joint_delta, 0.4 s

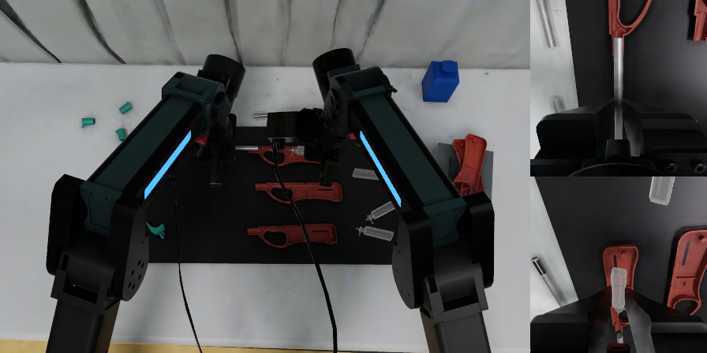R joints 17 155 132 -57 -12 -70, 515 -56 36, 10 24 -96, -99 4 -9, 13. L joints -17 151 122 -51 -2 -107, 516 104 31, 18 -2 -98, -98 -2 -18, 7. Camera 140 -6 853, 36 4 -93, 4 -100 -2

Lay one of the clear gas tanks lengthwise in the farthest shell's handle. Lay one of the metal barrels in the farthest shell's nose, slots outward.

R500513496518500500487 L499521513506500499493
